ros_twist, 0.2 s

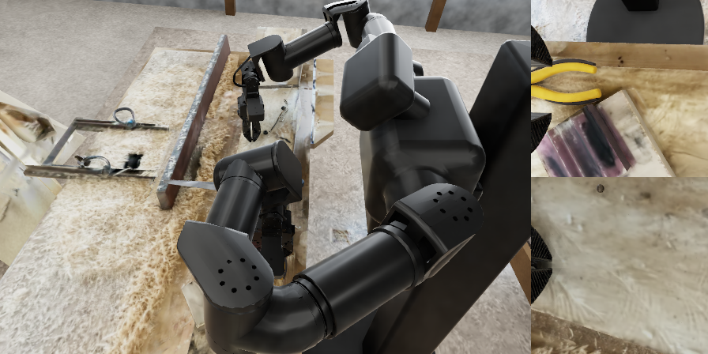R 355 -437 13, 0 0 -100, 96 28 0, 6. L 240 73 103, 2 -17 -98, 100 7 0, 42. Camera 202 581 885, 7 -69 -72, -99 -10 0

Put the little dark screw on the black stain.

right_twist: {linear: {x: -0.020, y: 0.035, z: 0.114}, angular: {x: 0.01, y: 0.04, z: 0.20}}
right_gripper: {position: 0.000}
left_twist: {linear: {x: 0.000, y: 0.000, z: 0.000}, angular: {x: 0.00, y: 0.00, z: 0.00}}
left_gripper: {position: 0.042}
